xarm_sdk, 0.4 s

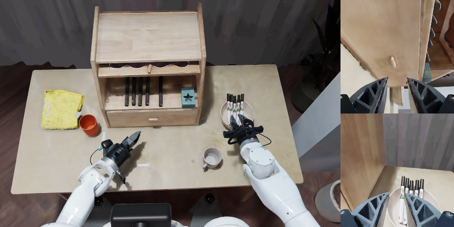R 486 -338 181, 91 15 -39, 16 -99 0, 21. L 447 44 113, 77 -63 -11, 0 -17 99, 27. Camera -39 -46 1272, 45 -3 -89, -2 -100 2
right.set_servo_cartesian([486.4, -338.4, 181.3, 179.7, -66.9, 9.5])
right.set_gripper_position(220)
left.set_servo_cartesian([447.3, 44.0, 113.0, 96.4, -7.3, 50.2])
left.set_gripper_position(281)

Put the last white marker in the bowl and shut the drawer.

finish()
